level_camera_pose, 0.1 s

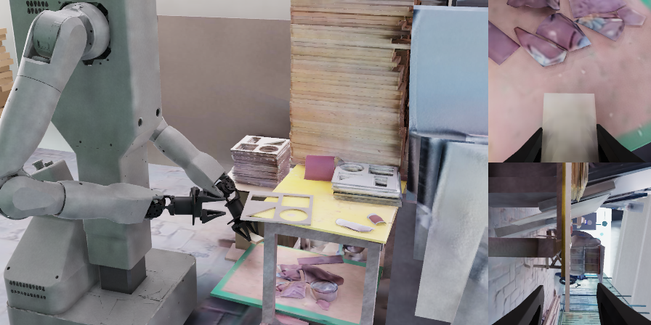R -68 722 1584, 100 3 3, 3 -100 0, 44. L 32 985 1889, 50 74 -45, -70 5 -71, 42. Base. Camera 1307, 0 34 94, 100 0 0
R483681646600503503503400500044 L508746722550574455430505429042 B500500500

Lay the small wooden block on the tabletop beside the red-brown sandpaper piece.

R483680646600503503503400500045 L508746722550574455430505429000
